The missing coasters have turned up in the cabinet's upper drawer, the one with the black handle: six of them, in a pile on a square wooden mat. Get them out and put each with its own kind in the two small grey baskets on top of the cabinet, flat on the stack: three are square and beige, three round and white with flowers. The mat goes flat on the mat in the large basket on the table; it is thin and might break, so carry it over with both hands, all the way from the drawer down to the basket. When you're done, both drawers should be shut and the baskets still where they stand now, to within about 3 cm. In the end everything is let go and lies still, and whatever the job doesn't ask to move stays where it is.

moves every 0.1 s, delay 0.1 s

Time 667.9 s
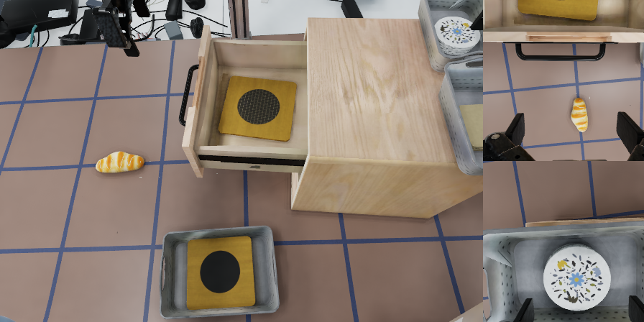C565 R598601372500600500492500400089 L454598359500600500492500400088

R481466498
R487479498
R493489499
R496496500
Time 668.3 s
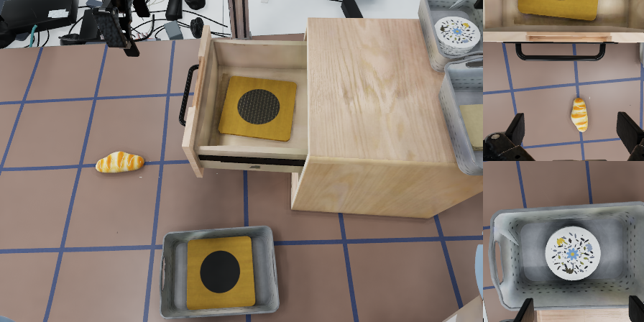C565 R593592372500600500492500400089 L454598359500600500492500400088

R498499500
hold
hold
hold
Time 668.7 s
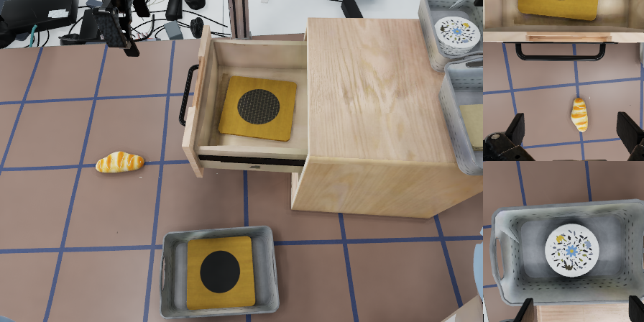C565 R592591372500600500492500400089 L454598359500600500492500400088

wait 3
R494502501500497500460 L503501499500503500460
R489503501500494500460 L505502497500506500460
R483505502500491500460 L508503495500509500460
R480505502500489500490 L510504494500511500490
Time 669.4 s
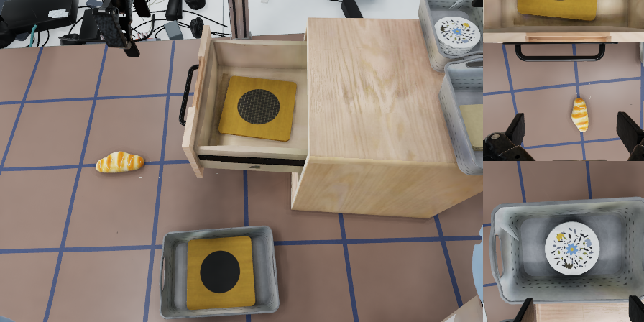C565 R591591372500600500494500400081 L454598359500600500490500400082

R482505502500491500460 L509502494500509500460
R481505502500490500460 L510502494500510500460
R480505502500490500462 L510502494500510500462
R479505503500489500462 L511503494500511500462
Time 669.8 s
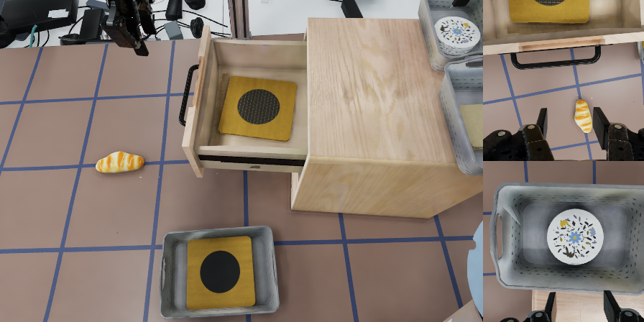C565 R586593372500600500503500400037 L456599358500600500481500402041

R478506503500488500473 L511503494500512500469
R477506503500488500489 L511503493500513500483
R481505502500490500500 L509502494500510500500
R481505502500490500500 L509502494500510500500
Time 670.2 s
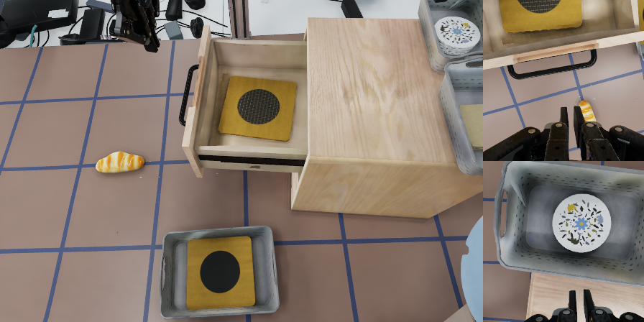C565 R581594373500600500513500401010 L459600356500600500472500404010

R480505502500490500500 L510502494500511500500
R479506502500489500500 L511503494500511500500
R477506502500488500500 L511503494500512500500
R477506503500488500500 L512503493500513500500
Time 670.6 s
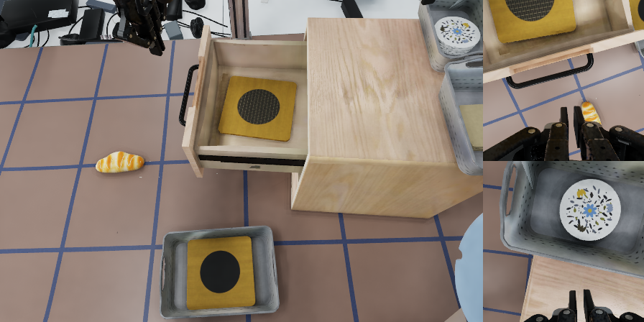C565 R576595373500600500520500402010 L461601355500600500465500406010

R481505502500490500500 L509503495501510500500
R481505502500490500500 L509503494501510500500
R481505502500490500500 L509503494501510500500
R479505502500489500500 L510503494500511500500
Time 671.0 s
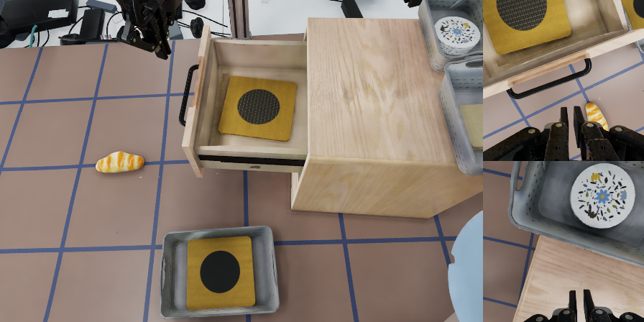C565 R571596374500600500529500404010 L463601354500600500456500410010

R477506503500488500500 L511503493500512500500
R476506503500488500500 L512503493500513500500
R481505502500490500500 L510502494500511500500
R481505502500490500500 L510502494500511500500
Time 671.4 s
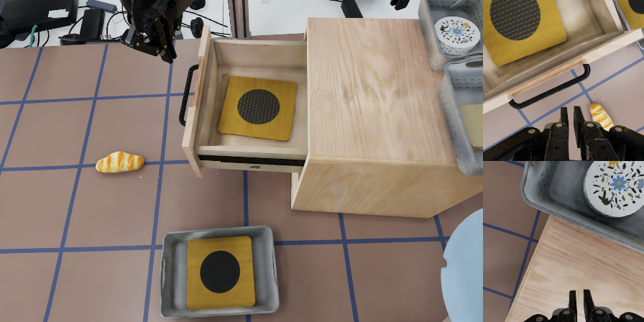C565 R566598374500600499538500407010 L466602353500600500448500415010

R481504503501490500500 L510502494500511500500
R479505503501489500500 L510503494500511500500
R478505503500488500500 L511503494500512500500
R477506503500488500500 L511503493500512500500
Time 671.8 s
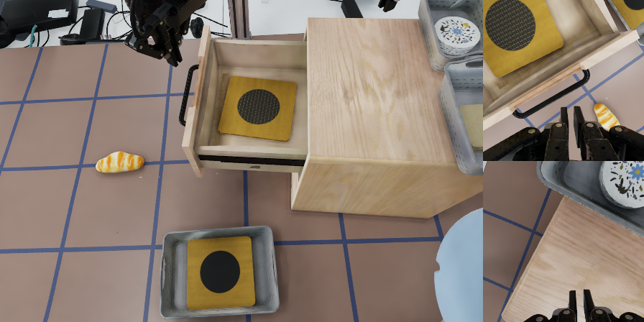C565 R561599375500600500547500412010 L468603351500600500439500420010

R481505502500490500500 L509502495500510500500
R481504502500490500500 L509502494500510500500
R480504502500490500500 L510502494501510500500
R479504503500489500500 L510503494501511500500
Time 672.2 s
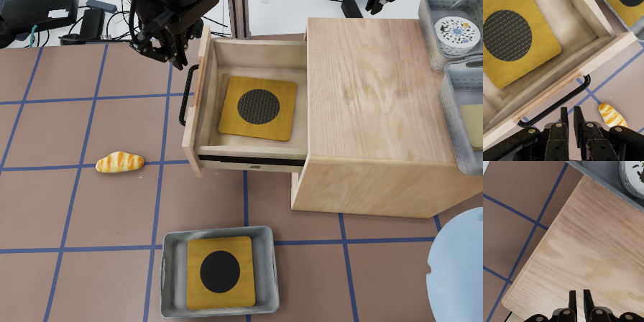C565 R557601376500600499553500415010 L470604350500600499433500425010

R477505503500488500500 L511503493501512500500
R476505503501488500500 L511503493500513500500
R481504502501490500500 L509503494500510500500
R481504502501490500500 L510503494500510500500
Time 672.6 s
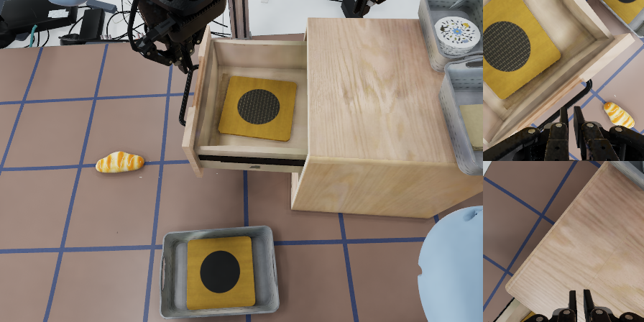C565 R551602376500600499561500421010 L473605349500600500427500432010

R481504502500490500500 L510503494500510500500
R479506502500489500500 L511503494500511500500
R477506503500489500500 L511503494500512500500
R477505503500488500500 L511503493500513500500
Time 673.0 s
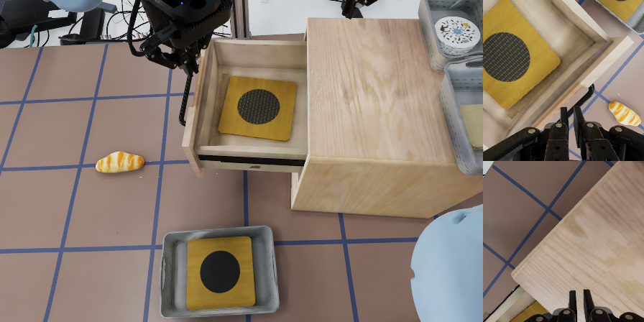C565 R546603377500600500568500427010 L476606347500600500420500439010

R481504503500490500500 L509502495500511500500
R481504503500490500500 L509502494500511500500
R480504503500490500500 L510502494500511500500
R479505502500489500500 L510503494501511500500
